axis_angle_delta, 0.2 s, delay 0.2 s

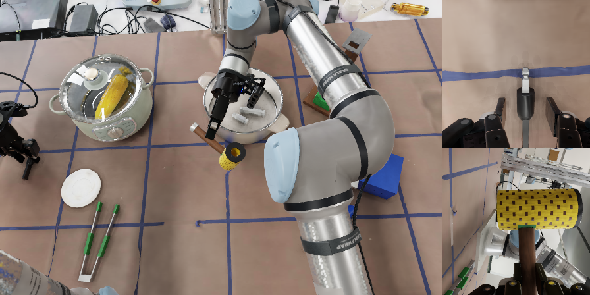R 489 33 178, -94 33 -6, -13 -21 97, 17. L 514 604 20, -17 1 -98, -6 -100 0, 44. Camera 174 -15 800, 41 3 -91, -2 -100 -5

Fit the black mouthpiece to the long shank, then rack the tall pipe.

right position: 0.0 0.0 0.0; gripper: 0.0
left position: 0.1 0.0 0.1; rotation: -0.99 0.16 -0.01 0.2; gripper: 0.0
